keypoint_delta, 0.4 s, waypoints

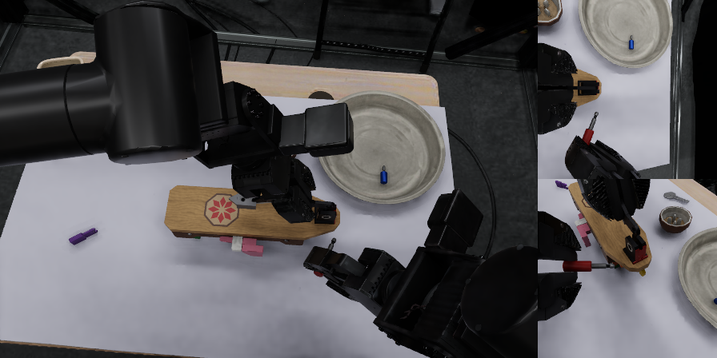R 78 622 136, -40 85 34, 71 52 -47, 14. L 54 591 230, 46 89 -3, -7 1 -100, 5. Camera 759, 0 91 41, 100 0 0

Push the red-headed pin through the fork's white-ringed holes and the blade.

R510497506496506479482492502 L500500500500500505500500495
